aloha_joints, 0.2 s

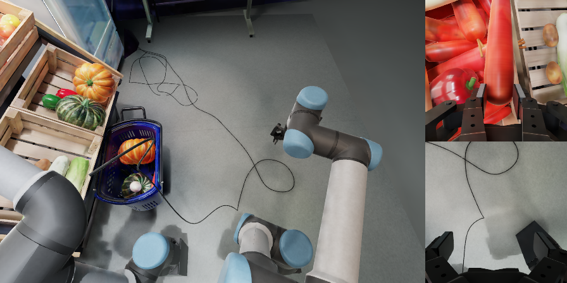R joints -204 -117 115 -90 -90 18, 333 -249 630, 3 -2 -100, -66 -75 -1, 85. L joints -117 -78 51 -89 -98 75, 196 860 899, 31 33 -89, -17 -90 -39, 28. Camera -96 24 1362, 54 1 -84, -1 -100 -2
[-2.038, -1.360, 0.887, -1.549, -1.704, 1.314, 0.33, -3.561, -2.047, 2.012, -1.574, -1.571, 0.307, 1.00]

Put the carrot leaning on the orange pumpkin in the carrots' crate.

[-1.988, -1.313, 0.809, -1.509, -1.708, 1.317, 0.00, -3.561, -2.047, 2.012, -1.574, -1.571, 0.307, 1.00]
